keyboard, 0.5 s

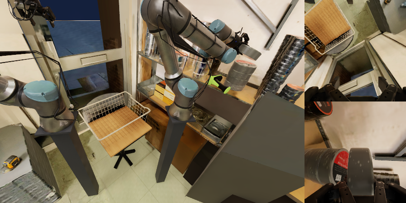R 634 188 880, 90 38 22, 37 -92 9, 51. L -603 162 835, -11 89 44, -98 -3 -20, 88. Camera 482, 6 61 79, 100 -10 0

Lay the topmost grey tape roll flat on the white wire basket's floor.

R> a78 r49 s4 k1 e4 x41
